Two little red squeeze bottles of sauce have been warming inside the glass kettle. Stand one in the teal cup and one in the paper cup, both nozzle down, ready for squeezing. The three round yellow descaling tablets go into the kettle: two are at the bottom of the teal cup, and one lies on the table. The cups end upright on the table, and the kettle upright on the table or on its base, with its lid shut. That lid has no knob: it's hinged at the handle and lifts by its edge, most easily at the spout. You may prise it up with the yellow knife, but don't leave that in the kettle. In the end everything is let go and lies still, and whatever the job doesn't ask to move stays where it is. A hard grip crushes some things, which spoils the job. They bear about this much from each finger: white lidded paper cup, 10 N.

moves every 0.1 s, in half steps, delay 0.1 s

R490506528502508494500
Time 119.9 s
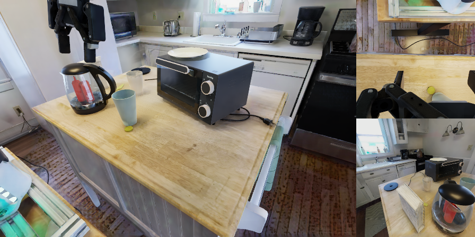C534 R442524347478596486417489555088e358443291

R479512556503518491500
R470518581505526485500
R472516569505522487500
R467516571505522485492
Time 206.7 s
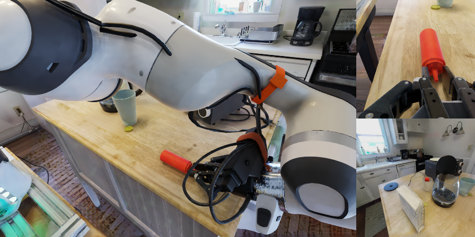C534 R503594331425538554558500581028e456517317

hold
hold
hold
hold
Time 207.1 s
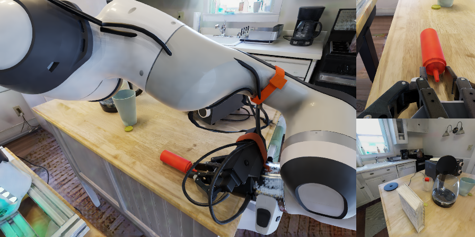C534 R503594331424538553558501581031e456517317

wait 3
R508470496
R513444492
R499414496508494490500
R481390500512488483500
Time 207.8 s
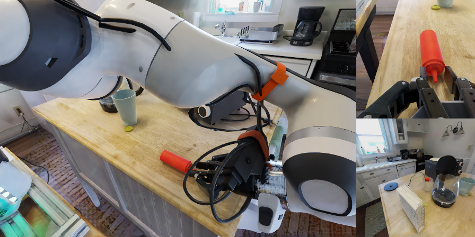C534 R504592331425539553558499582031e456514318

R453384509519480475500
R433388522523476470500
R421400532526476467500
R416410537529476465500
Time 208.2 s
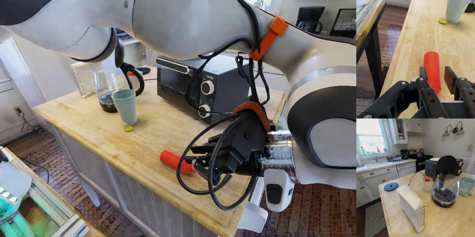C534 R501577330425545548546485587031e453497325

R415422539529476464500
R419430538530478462500
R427440541528478461500
R433446543528478461500
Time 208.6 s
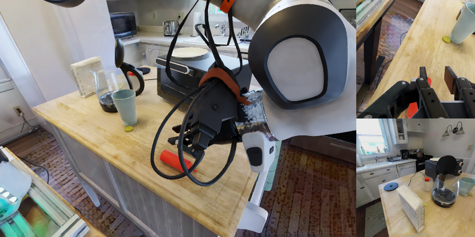C534 R491566335427553543528466590031e443476335

R440454545528476461500
R448460548529476459500
R454466548527476458500
R459468547527476458500
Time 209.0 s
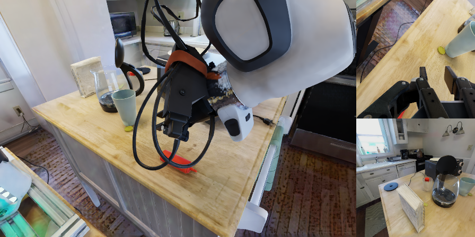C534 R482560341431560541508450586031e430461337

R465470547527476458500
R469472548528476457500
R472474550526476456500
R476476553526476456500
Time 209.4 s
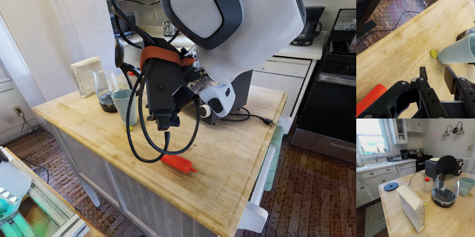C534 R476558349438567540484439578031e418450335

R477478554528476457500
R481478555528476457500
R484480554528476457500
R486480554526478456500
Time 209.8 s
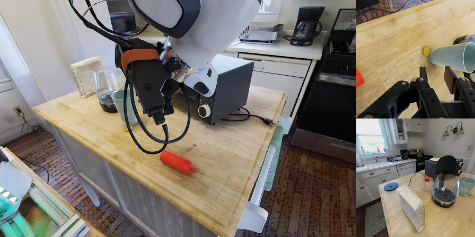C534 R471558357446573542461434564031e407443330

R488480555526478456500
R488478555528478457500
R490478554528478457500
R494476555528478457500
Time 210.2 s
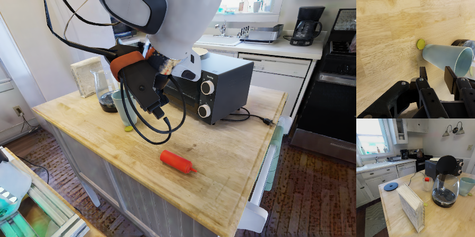C534 R467558365454577544439437548031e398439324

R495476558530478455500
R496474562532480456500
R498474563532480456500
R498472563531482458500
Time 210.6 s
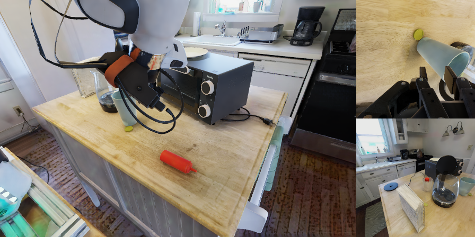C534 R462559373463580548421446529031e391437318

R500472563531482458500
R500472561531480458500
R502472562531480458500
R502472562533480458500
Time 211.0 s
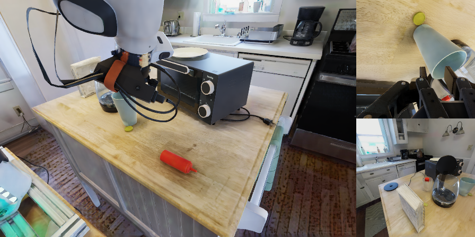C534 R458559382471579554409460510031e386437313

R505472559531482460500
R508472551527486463500
R512470544524490468500
R521470532518496479500
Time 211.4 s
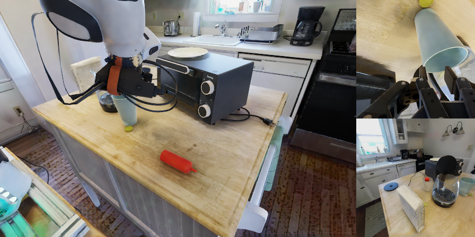C534 R454559390477576561403477493031e383437311

R524468527517498482500
R528470524514500484500
R527470526515500482500
R526472528514500484500
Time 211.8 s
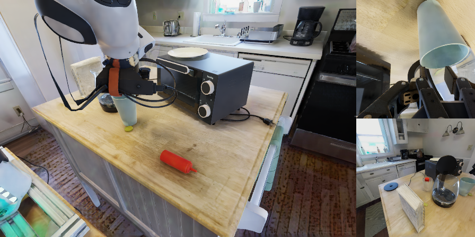C534 R453559393479574564402485486031e382437309

R524472527514500484500
R526472528514500484500
R529470520513502487500
R533470515510504491500
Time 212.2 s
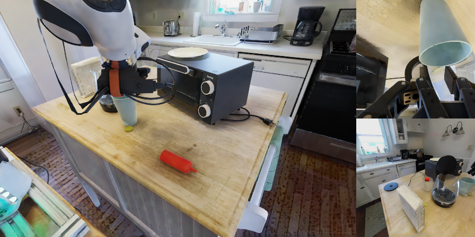C534 R451559395481573566402492480031e382437309

R534470512508508494500
R537470510508508494500
R537470510506508496500
R537470510506510496500
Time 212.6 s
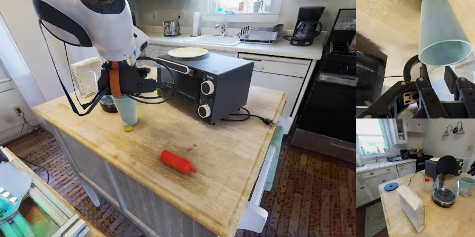C534 R451559396481572567402494479031e382437309

R533472509506508496500
R525480507505506498500
R516490503
R509498499
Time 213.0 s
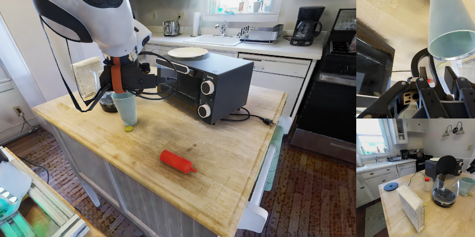C534 R455555397485571569402496482031e382437308

R503502497
R501504498
R499504497
R499504497
R499504497
R499504497
R499504497
R499504497
R498504499
R498504499
R497504501
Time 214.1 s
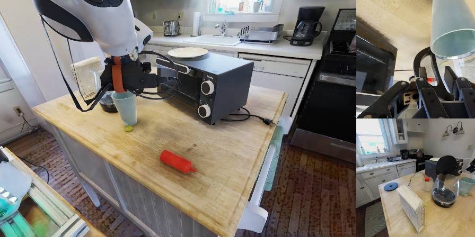C534 R456555397486570570401496483031e382437308

hold
hold
hold
hold
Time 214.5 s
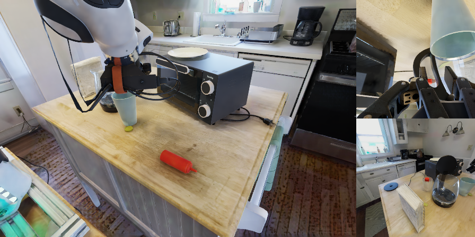C534 R456555397485571569401496483031e382437309

hold
R494518511
R489538520
R489538520
R487548519
R492548516
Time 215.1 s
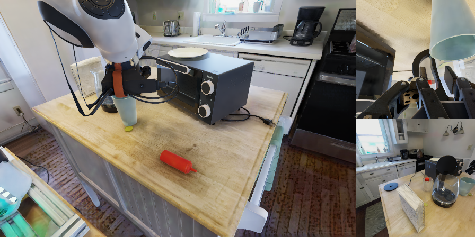C534 R454559399485569570402496483031e384437312

R497546516
R502534511
R505530510
R507524511
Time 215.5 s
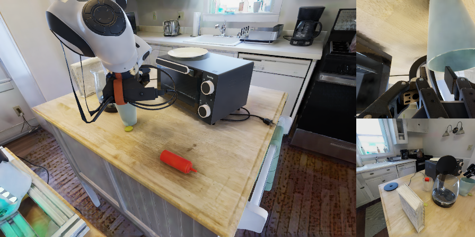C534 R453565400484570570402495482031e387437317

R507522511
R506524508
R506524508
R506524508
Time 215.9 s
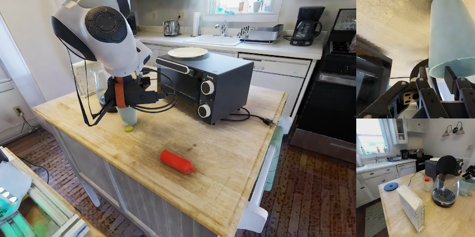C534 R453568401485570570402496483031e389437320

R506518508
R506512508
R504506508
R504502508
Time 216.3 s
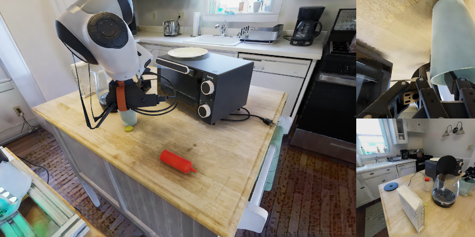C534 R453570401485570569402496483031e390437323

R502500507
R502500507
R501502504
hold
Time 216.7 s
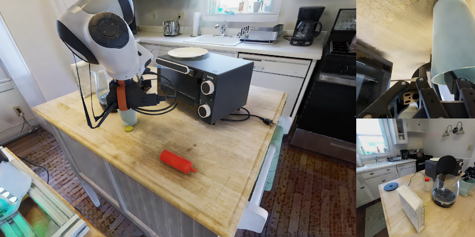C534 R453570402485570570402496483031e390438324

R503502499
R503502497
hold
hold
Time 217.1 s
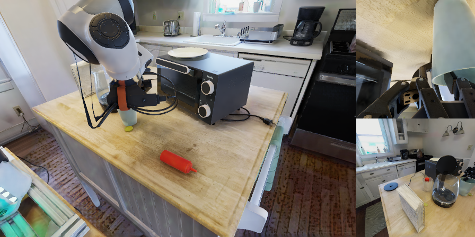C534 R453571402485570569402496483031e391438324

hold
hold
hold
R500500500498500499469
R500500500498500499469
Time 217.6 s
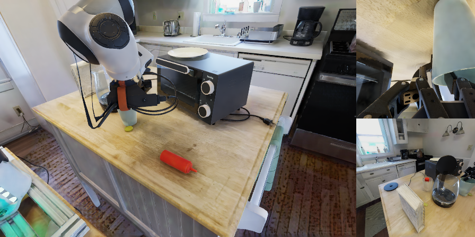C534 R453571402485570570402496483030e391438324

R500500500498500499471
R500500500498500499482
R501500498498500499490
R501500498500500500490
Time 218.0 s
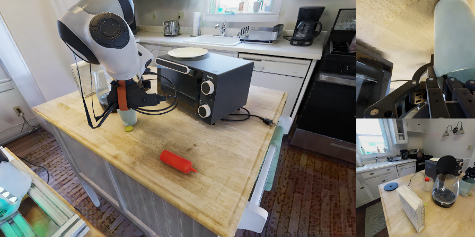C534 R453571402485570569402496483010e391438324

R501500498500500500490
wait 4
R501468498499502502490
R499438497
R485404495496514511490
R470376496498524518490
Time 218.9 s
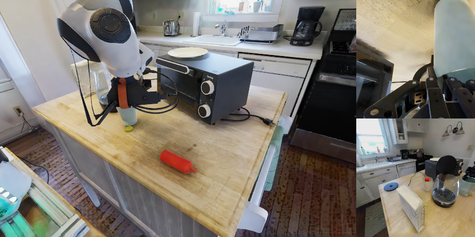C534 R454569401485572568402495483010e389437321

R451370490498534525490
R437374481497540528490
R431386474495544532490
R427394471493546532490
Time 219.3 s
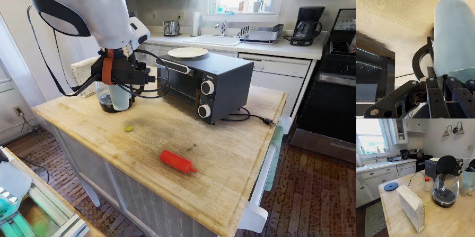C534 R451552402487573567402482500010e379437307

R431408472491546533490
R433420475491544533490
R433436479490544535490
R432448481490542537490
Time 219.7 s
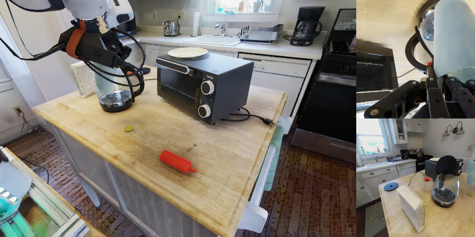C534 R444538401491574567408468523009e363441295

R435458486487542538490
R436466489487542538490
R439474492485542537490
R441480493485542537490
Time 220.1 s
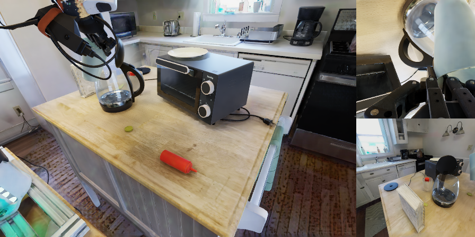C534 R437531402493575565422455544009e353444291

R442484495485544537490
R446488496485544537490e428526512
R448492499485544537490e433522515
R449496502485544537490
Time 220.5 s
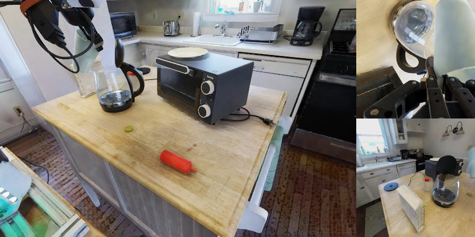C534 R430528404493578562443446562009e345447291

R449496508487544538490
R447498512486544540490
R449498514488544540490
R452498515488544540490
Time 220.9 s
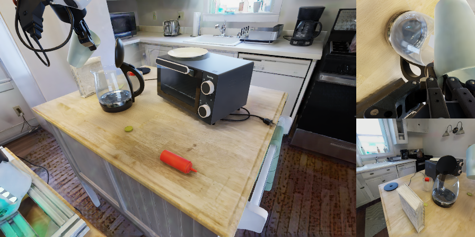C534 R424528407493581558467443575009e340448293

R454498518488546540490
R456498519488546540490
R457500521486546540490
R459500522486544540490
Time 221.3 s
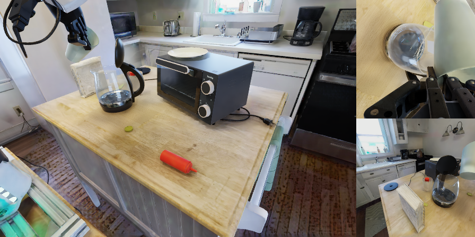C534 R419528410492583556495444583009e338449296

R460502524486544540490
R461506527488544540490
R464510530488544542490
R466514533486544542490
